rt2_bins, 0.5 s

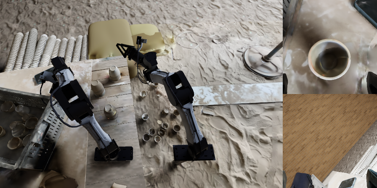R 521 163 251, 46 82 35, 70 -9 -71, 93. L 360 556 93, 4 69 -73, 100 -6 0, 93. Camera -115 50 892, 47 1 -88, -1 -100 -2

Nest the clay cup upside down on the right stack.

0 128 128 128 128 128 128 11 130 144 110 129 128 128 24
